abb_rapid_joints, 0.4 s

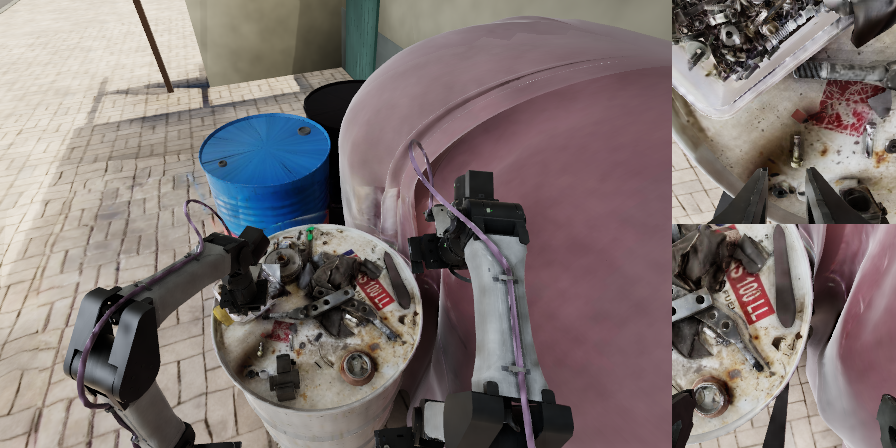R joints -13 74 89 -79 -7 -12, 272 -289 298, 44 3 -90, 2 -100 -2, 90. L joints -23 99 75 -64 -1 -24, 291 130 112, 3 2 -100, 0 -100 -2, 19. Camera -128 -63 834, 70 -4 -72, -7 -100 -2
T_ROB_R: MoveAbsJ [-12.6,74.4,89.4,-79.4,-7.0,-11.7], vmax, fine, tool0;
T_ROB_R: g_MoveTo 89.6;
T_ROB_L: MoveAbsJ [-23.3,99.1,74.7,-64.4,-1.4,-23.5], vmax, fine, tool0;
T_ROB_L: g_MoveTo 19.0;

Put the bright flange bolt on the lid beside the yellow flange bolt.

T_ROB_L: MoveAbsJ [-16.6,111.4,90.4,-67.4,-0.5,-14.8], vmax, fine, tool0;
T_ROB_L: g_MoveTo 14.5;
